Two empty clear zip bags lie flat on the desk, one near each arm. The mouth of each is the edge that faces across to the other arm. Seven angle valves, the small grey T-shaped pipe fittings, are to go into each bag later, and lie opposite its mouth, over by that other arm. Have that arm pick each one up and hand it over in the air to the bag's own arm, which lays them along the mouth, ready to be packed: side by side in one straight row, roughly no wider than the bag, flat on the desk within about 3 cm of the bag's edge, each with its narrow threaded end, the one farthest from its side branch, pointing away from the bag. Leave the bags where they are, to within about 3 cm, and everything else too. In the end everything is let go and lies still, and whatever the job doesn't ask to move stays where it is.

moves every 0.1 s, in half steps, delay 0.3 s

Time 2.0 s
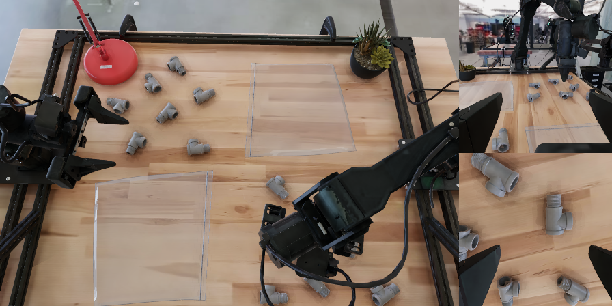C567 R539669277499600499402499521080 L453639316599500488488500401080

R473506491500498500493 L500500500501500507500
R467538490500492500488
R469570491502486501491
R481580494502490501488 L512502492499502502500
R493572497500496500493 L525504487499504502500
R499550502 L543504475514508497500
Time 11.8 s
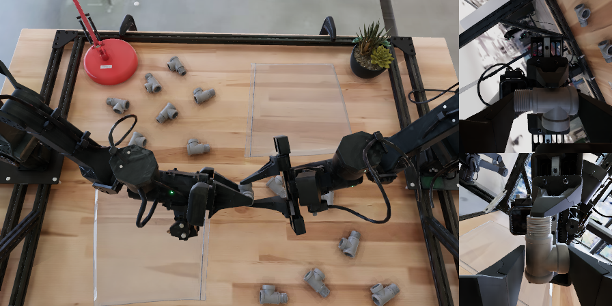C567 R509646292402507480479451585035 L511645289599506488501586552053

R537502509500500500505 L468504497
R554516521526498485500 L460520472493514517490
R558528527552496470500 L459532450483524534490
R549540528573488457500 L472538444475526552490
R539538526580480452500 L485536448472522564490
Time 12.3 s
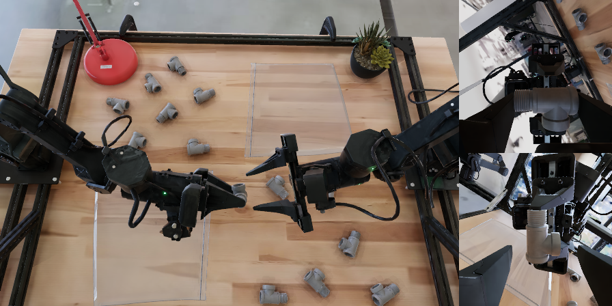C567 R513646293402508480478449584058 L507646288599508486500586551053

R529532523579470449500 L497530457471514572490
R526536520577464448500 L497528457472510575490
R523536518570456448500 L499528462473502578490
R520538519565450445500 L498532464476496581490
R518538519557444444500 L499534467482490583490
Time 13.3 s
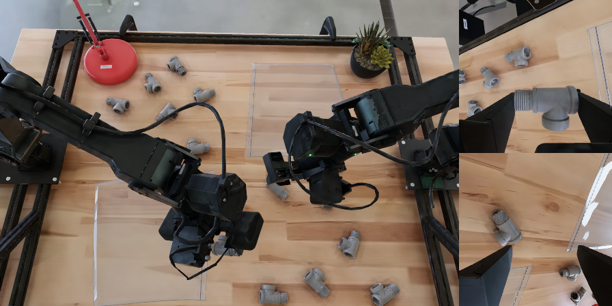C567 R529662305455589492415455472058 L502661269540582458415550517053

R508546508507472473500 L503544482502488531490
R503536503503486488500 L504532491501496513490
R500520500 L502516496
R500508500 L501506498
hold
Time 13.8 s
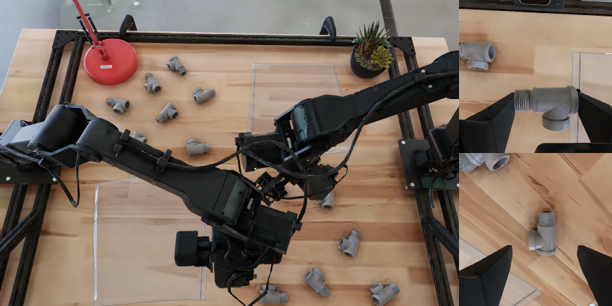C567 R532673308498600499428498430058 L503673262500592460400499498053

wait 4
R496512505 L498498484501502498490
R492522509 L497500472503504497490
R492542508500496500500 L496502455511506490490
R494556504 L497508446517506486490
R497548501 L497526455514506488490
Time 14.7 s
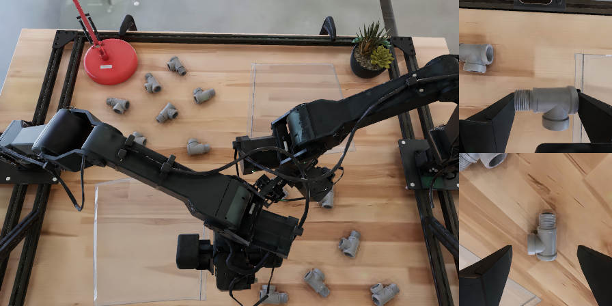C567 R532676308499600499429499430058 L503675261499592460400498498053

R500530500 L499538471507504494490
R498512499499500502460 L501542487
R500504500500500500460 L500536496
R498500499500500500460 L501524498
R498500499500500500466 L502516501
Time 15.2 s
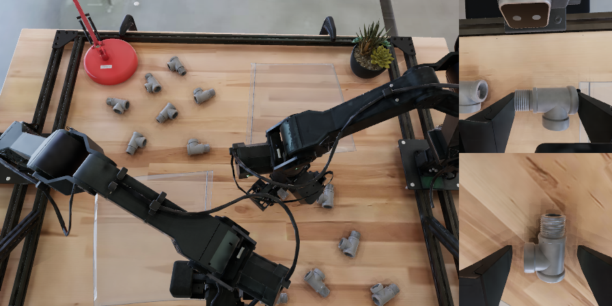C567 R531687309499600499431499428053 L502680250504595469400506504053

R498484499499500502466 L500508500500500500514
R499466497500498500466 L499504502500500500510
R491440492498510514490 L498484506502500501508
R489422484495522526490 L499464508
R485428480489538541490 L494434524499506482500
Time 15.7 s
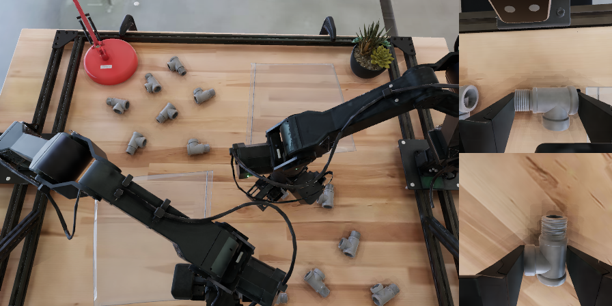C567 R530686309499600499431498428035 L502685249504595469400506504058

R483442479485546550490 L491418542497514466500
R480452481479550554490 L493424551498526443500
R480456481472550555490 L493436551502532429500
R483458479464550554490 L494452550510532421500
R480460481459548554490 L494456550514530417500
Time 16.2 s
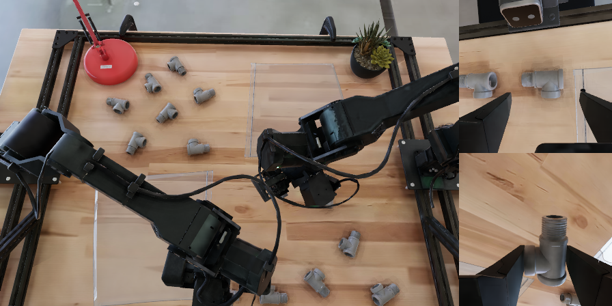C567 R528670305469595496419471450035 L501671255517593467403522511062

R480460481452544556490 L494458550521524415506
R481462479448540554490 L493460551525518417506
R479462478443536552490 L492460553530510419506
R477462477438530552490 L493460556532504420500
R475462476435524550490 L494460560537494424500
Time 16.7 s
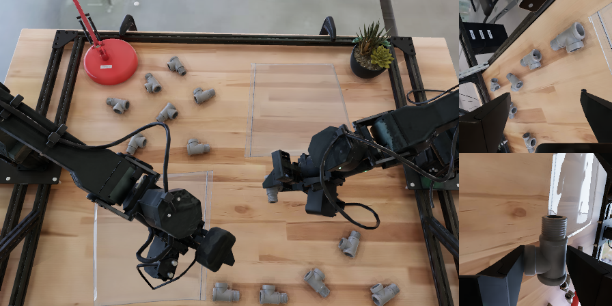C567 R523661300426567491433426500035 L498659267564568464445574539066

R474460476433520550490 L494460565537486429500
R468462473443512541490 L498460571533480444500
R464464473451508533490 L501462572527476457500
R466474483472504520490 L508474551515482476500
R472486490487502510490 L515486530507488490500
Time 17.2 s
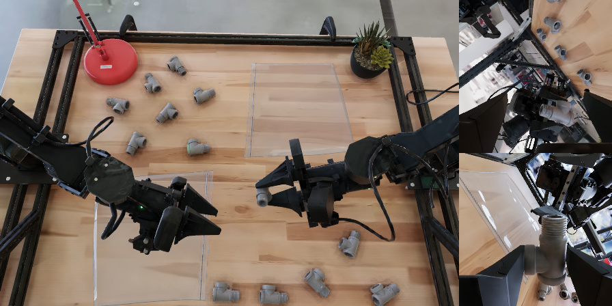C567 R516652293404523487474421556035 L497650281595523478496577564070

R484494497 L512496512
R494498498 L505500504
hold
hold
hold
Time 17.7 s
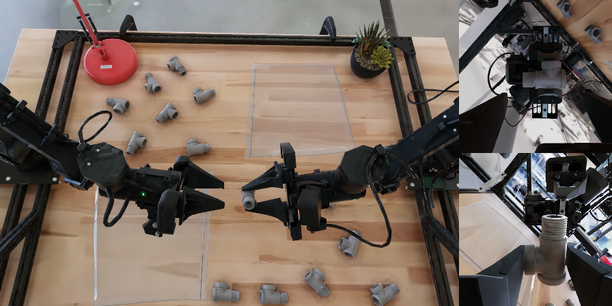C567 R509648290401509487485430570035 L499645290599509490500570571070

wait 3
L515500500501502503500
L530502496500504504500
L550500495498502506500
L560502493498502506500
L546500494
L528502495
L514500497500500500460
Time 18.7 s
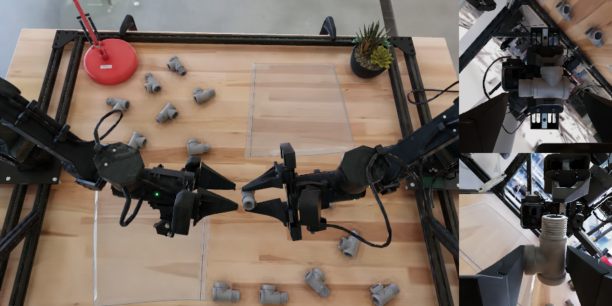C567 R509648290401508487485430570035 L506646290599513489499571571070

L504500500500500500460
L502498501500498500460
L502500501500500500460
R500498500499500502525 L500498500498500499460
R500500500500500500525 L500498500498500499460
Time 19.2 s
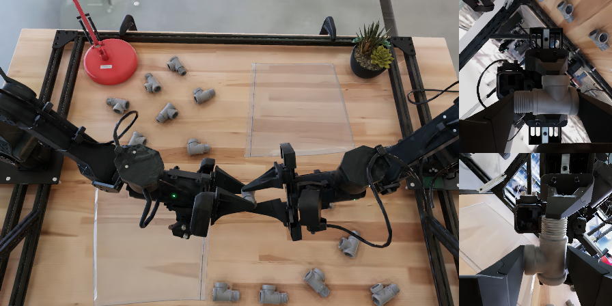C567 R509648290401508487485430570035 L512646289598514488498571571054

R517500505500500500522 L482500497500502500490
R538502508500498500505 L462504492
R571514513508496482500 L453524467488514523490
R591522517518494464500 L456538444475524544490
R592532520529490443500 L472544438461522566490
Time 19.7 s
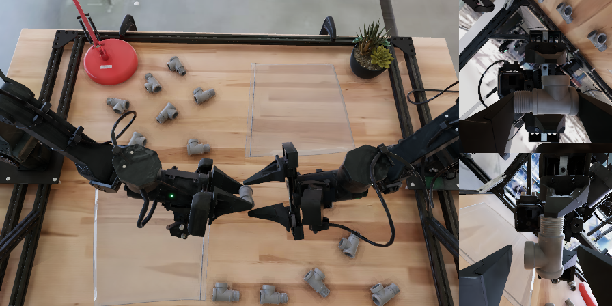C567 R510648290401508487485430570058 L511647289598514488498571570054

R581536520533486429500 L485540444458514578490
R573534518533484423500 L494534454460502587490
R571536517533482423500 L495538456463496591490
R568538518531480422500 L496538459469484593490
R568540518528480419500 L497540462474478596490
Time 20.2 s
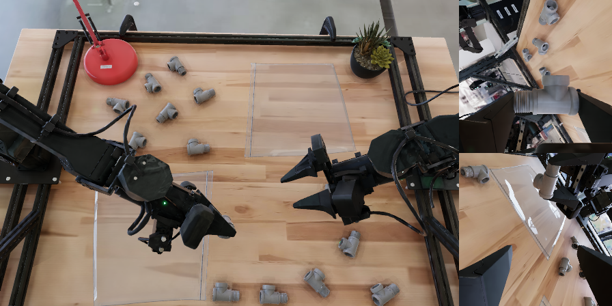C567 R530653294412545485455430556059 L502654278583547470474580554054

R568548518526480420500 L497542462480470596490
R570552519522480423500 L497546462488464595490
R562560518516484437500 L499550462496466581490
R555566515512488451500 L501554468500470565490
R532556507507494475500 L500548480501482538490
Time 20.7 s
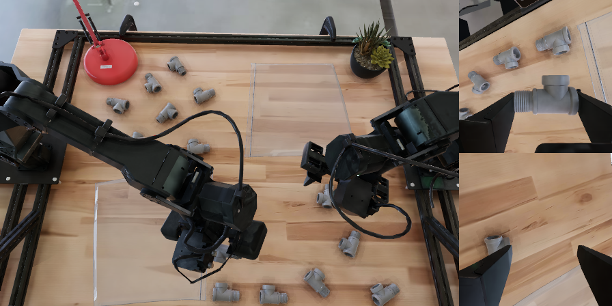C567 R549663300470595494408473527059 L502665267526589462409536522054

R514542504502498490500 L502536490500492515490
R502520501 L502518494
R500506500 L503504499
hold
hold
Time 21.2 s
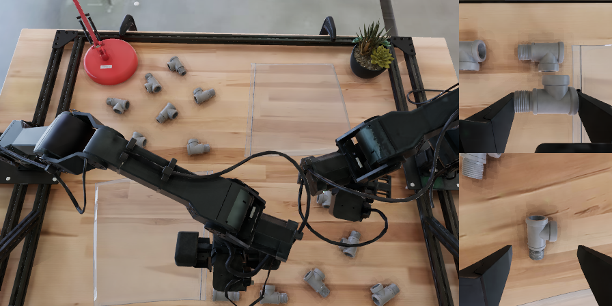C567 R558676302498600500402498520059 L502677262497593464400498504054

L501496498
L501496498
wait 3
R500514500 L500506500
R501526498 L500514500
R500544500 L499526502497500503490
R500554500 L502534501
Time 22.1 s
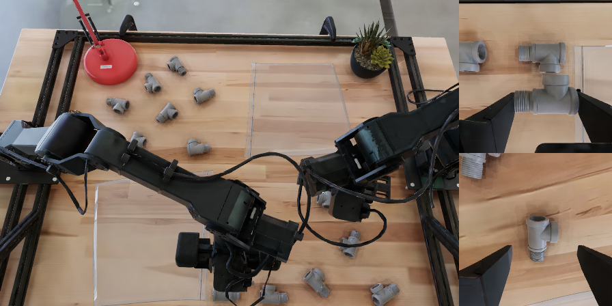C567 R558676302498600500402498520059 L503677262497593464400498504054

R500542500 L501532498
R500526500 L502526501
R500512500500500500460 L500518500
R502506501501500498460 L500512500
R500502500500500500460 L500506500500502500514
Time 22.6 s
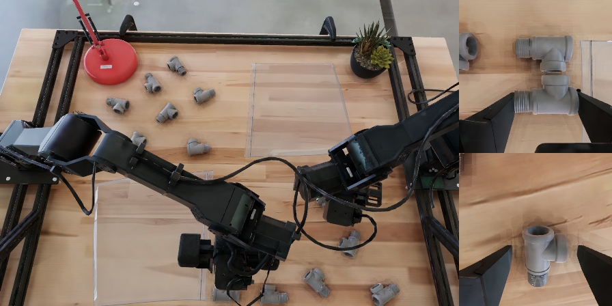C567 R558685302498600499402498519059 L503683262496593462400497503054

R498502499500500500466 L500504500500502500510
R500484500501500498466 L499486502500500500508
R496462498500500500466 L498470504
R477430492498490514490 L495442511498496488500
R459410489497480527490 L493426521496492479500
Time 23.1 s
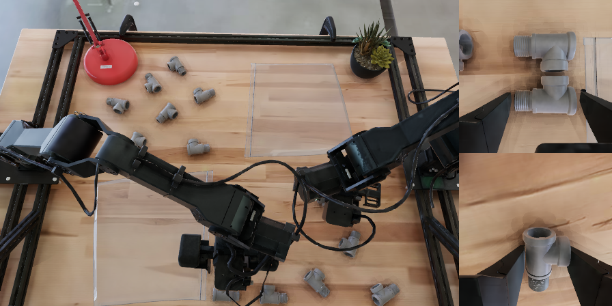C567 R558687302498600500402498519035 L503685262496593462400497504063

R446412483497466547490 L493428525494484463500
R446426483501458559490 L494440528492480449500
R446438483506456568490 L495450526489476441500
R447444486511456570490 L494454528487474440500
R447450486517460573490 L495456526485470439500
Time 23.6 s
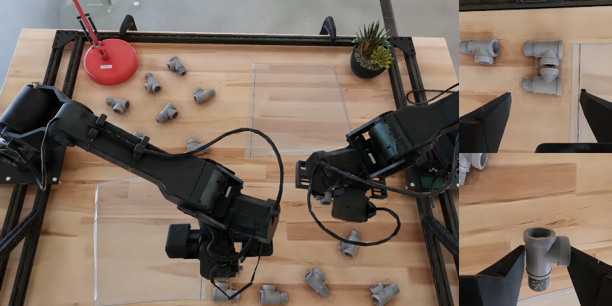C567 R550669299477597495403477503035 L501670266516590460401516497063

R449452487520466574490 L494458530483468438500
R450452485524472576490 L493460532480466439506
R450452485529476575490 L493458532476466440506
R447454486533484575490 L492458534473466441506
R447456486534490573490 L491458535473464441500
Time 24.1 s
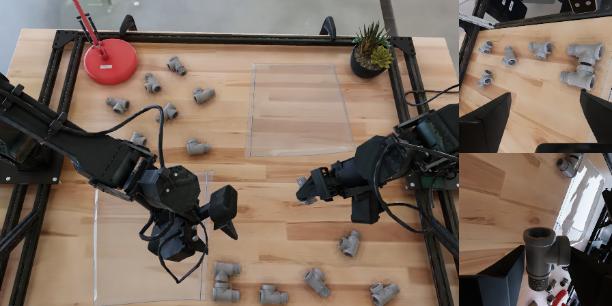C567 R538658296431571488434431469035 L499659272564566460423558474063

R443452486533496571490 L492456544472464442500
R439452485532502568490 L490456548469464445500
R434454487524506556490 L496454550473468456500
R432456486518508545490 L499454548478474465500
R445470492509506524490 L509468534487482479500
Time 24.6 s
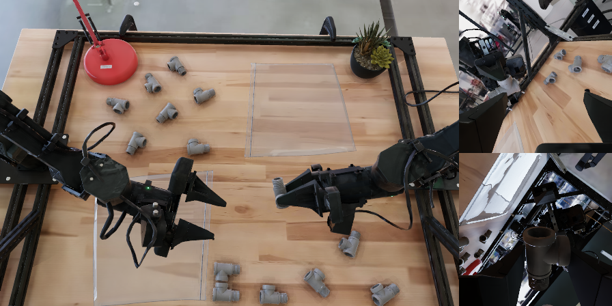C567 R523646291402514488496421439035 L497647282597510479479577440070

R461484494504504511490 L515484520495490491500
R481494498 L512494507
R494498499 L504498502
hold
hold
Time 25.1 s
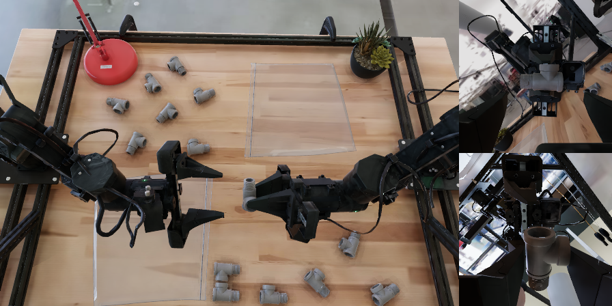C567 R509640289401489493513430430035 L499640290599487496507571429070

hold
L514498502502502501500
L528494501501506503500
L544492499503506503500
L552492496503504503500
L542494498
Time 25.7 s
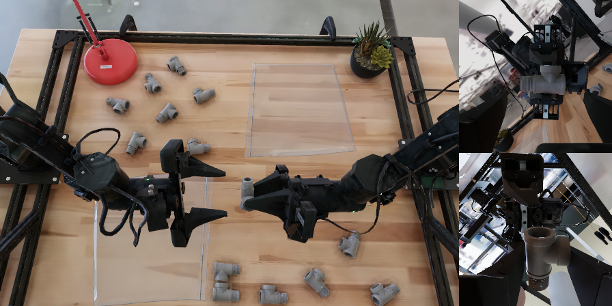C567 R509639289401489493513430430035 L501639291599487496506571430070

L527496498
L511500500500500500460
L504500500500500500460
L502502501500500500460
L502500501500500500460
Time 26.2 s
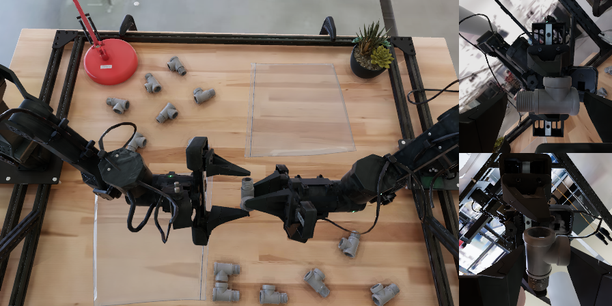C567 R509639289401489493513430430035 L510638290599489493503572430064

R498500499500500500525 L500500500500500500460
R498500499500500500525 L500500500500500500460
R520506498500498500522 L487506501
R542512498501496498505 L472508499500502500490
R572524494486488483500 L462528486507510514490
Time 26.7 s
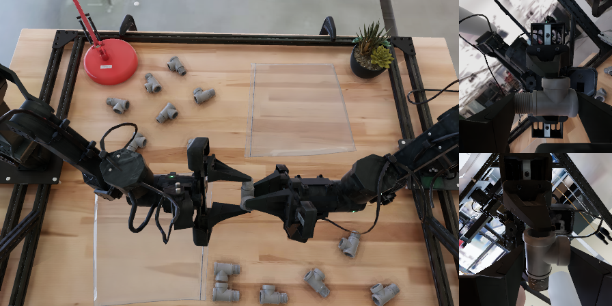C567 R509639289401489493513430430036 L510638290599489493503572430053

R592534489472482468500 L459546474515516526490
R591540485456480451500 L470552468523522543490
R578536486448482438500 L484548467529526549490
R569534486443492430500 L495540472531528555490
R565536486445498424500 L496540474530528556490
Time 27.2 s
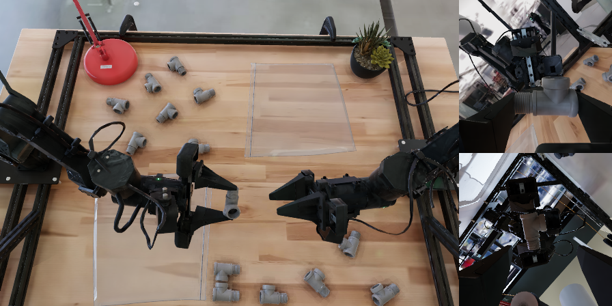C567 R524644287401501485508420441058 L503644287599502485488575435053

R560532487448508423500 L499536478528528558490
R559534489450514420500 L499536478527528559490
R559534489456524420500 L498536480524528560490
R557536490463530419500 L497538481522528560490
R559538489471538420500 L497538481520528561490
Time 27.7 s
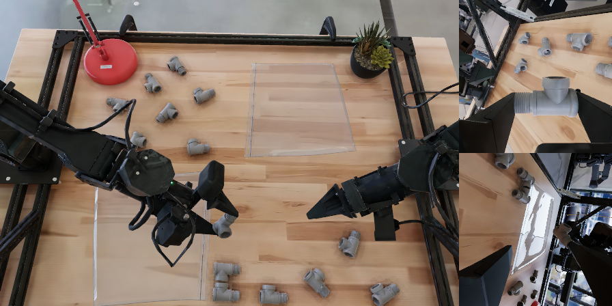C567 R540651284415545471460411478058 L502654280582549470443572460053

R562540487478542419500 L499540482518526560490
R565546486487544423500 L499542482516524559490
R565552486494546428500 L499546482514522558490
R562562487501536442500 L498548484509518550490
R558566488505528454500 L499550487507514540490
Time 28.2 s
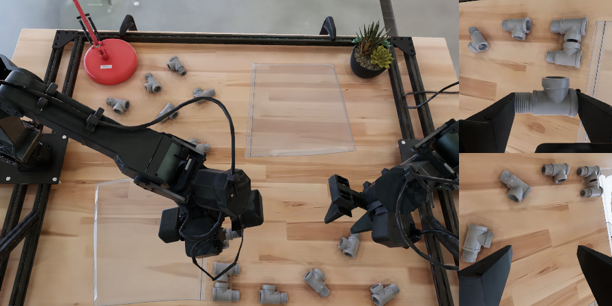C567 R556660281458587473410464524058 L502664275532589468405531491053

R536554492504514476500 L501542492504508521490
R519544497502504490500 L502532494501504509490
R506522501 L503516499
R502508501
hold
